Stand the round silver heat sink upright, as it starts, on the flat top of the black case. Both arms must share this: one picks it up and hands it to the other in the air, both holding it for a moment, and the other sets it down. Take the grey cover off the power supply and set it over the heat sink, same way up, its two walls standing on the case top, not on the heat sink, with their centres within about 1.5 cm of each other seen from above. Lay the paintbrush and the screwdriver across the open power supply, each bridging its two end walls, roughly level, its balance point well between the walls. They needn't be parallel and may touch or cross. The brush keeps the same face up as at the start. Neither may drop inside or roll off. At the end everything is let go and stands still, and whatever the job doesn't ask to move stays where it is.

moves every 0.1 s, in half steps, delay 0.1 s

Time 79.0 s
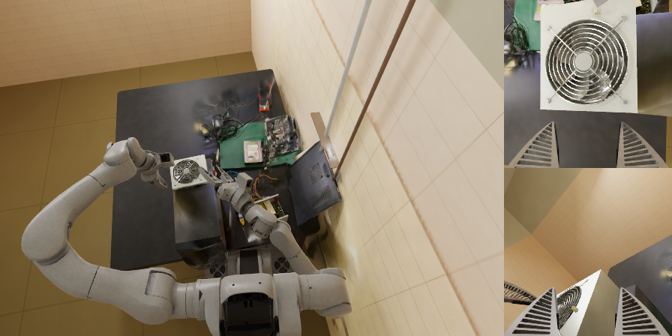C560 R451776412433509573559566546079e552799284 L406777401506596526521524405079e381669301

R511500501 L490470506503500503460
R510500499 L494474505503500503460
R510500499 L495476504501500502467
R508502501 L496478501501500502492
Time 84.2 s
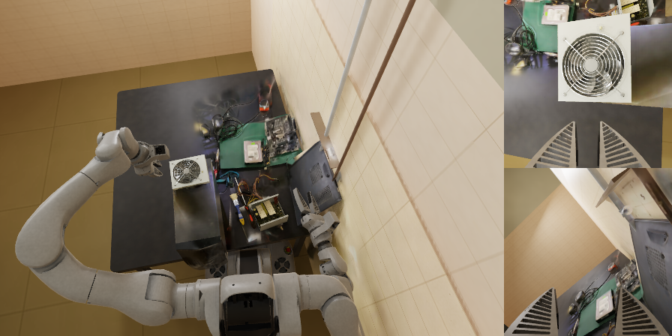C560 R550804398474510596574565514079e569778231 L405763400505596527520525405028e383664296

hold
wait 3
L508496509500506503500e508494509
L533490529500524513500e526482533
L578486551501548526500e553470565
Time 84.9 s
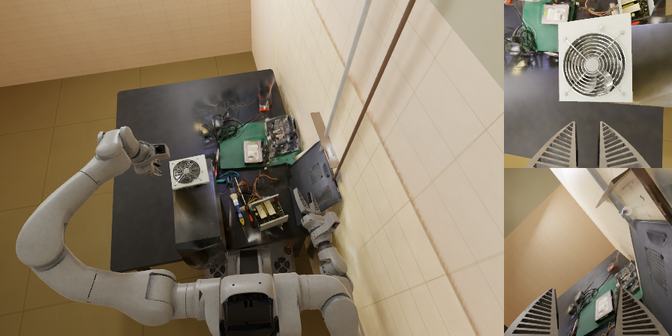C560 R550804398474509596575565514079e569778231 L407761403503596528513527405028e387663301

L630504557496570532500e578470594
L678532545490586535500e596484615
L711562519485594531500e603502623
L718582487481590524500e599520612
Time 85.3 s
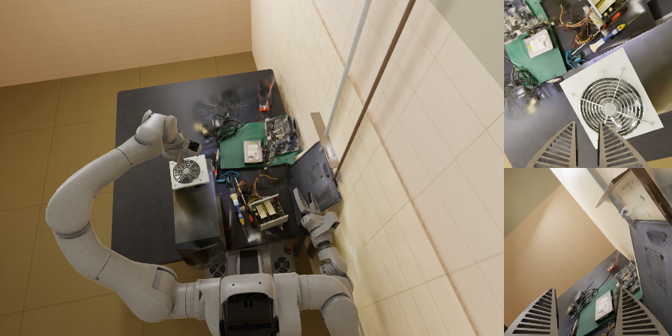C560 R550804398474509596575565514079e569778231 L440762414496596526456522413028e401660317

L688582465482574516500e583528590
L625560464487548509500e554524557
L554532477493522504500e524512524
L516512491498506501500
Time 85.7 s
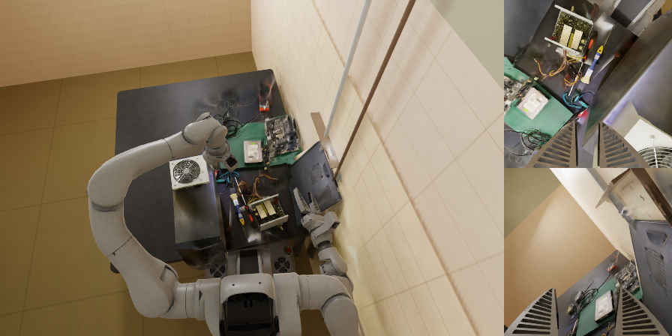C560 R550804398474509596575565514079e569778231 L466772409497598520427511433028e414662330

L506504498
L506502498
L504502499
L504502499
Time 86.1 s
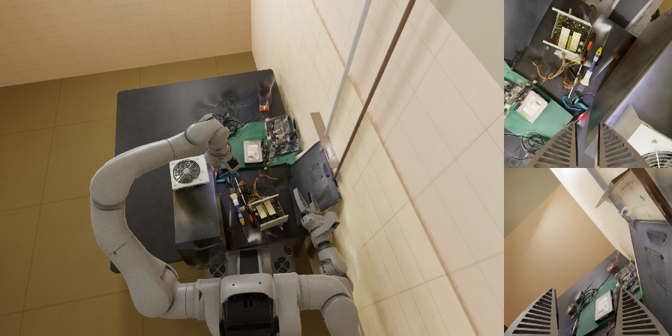C560 R550804398474510596575565514079e569778231 L466773409497598520427511433028e414663331

L504502499
L504502499
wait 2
L502522506497502500500e508508512
L502584524494506502500e531532542
L504664539492512507500e562568576
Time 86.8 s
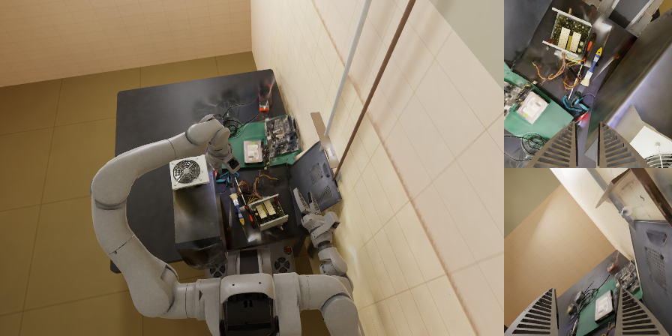C560 R550804398474510596575565514079e569778231 L466779412496598519426510434028e419668336

L509734535488518510500e592606598
L516778515486526512500e612642599
L526794488486536512500e622666580
L544780457487542509500e619672553
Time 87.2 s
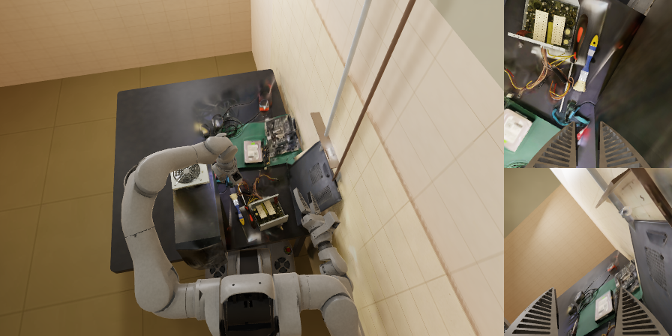C560 R550804398474510596575565514079e569778231 L466829418491599514416500446028e436689350

L559740436488542505500e607660524
L562684431490536501500e585628504
L548612445492524499500e554582496
L528548471496512498500e523536496
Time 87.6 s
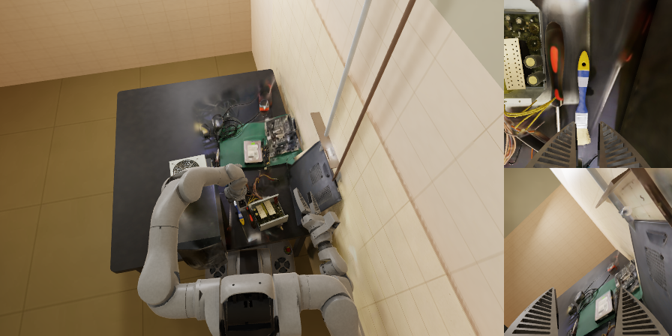C560 R550804398474510596575565514079e569778231 L475866408492599511405495468028e452713355

L511512491
L502502496
hold
hold
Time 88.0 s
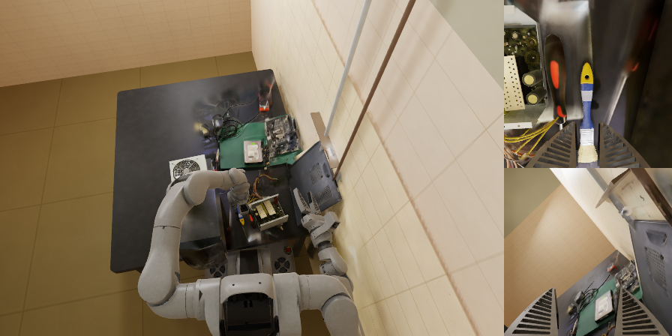C560 R550804398474510596575565514079e569778231 L477868407492599510405496469028e454716355

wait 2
L498512501
L498522504
L500528503
L502528499
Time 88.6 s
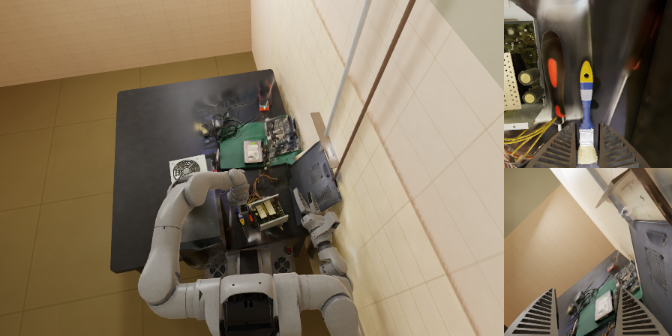C560 R550804398474510596575565514079e569778231 L476871408492599511405496469028e455719354

L502526499
L502522499
L500520500
L500518500
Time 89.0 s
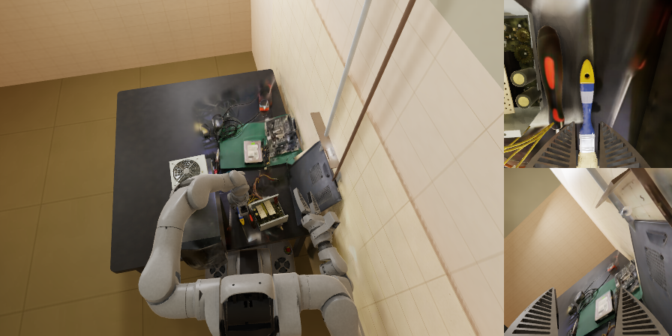C560 R550804398474510596575565514079e569778231 L476875409492599511405496469028e456724354

L502518499
L503512497
L502510499
L500510500e492518499
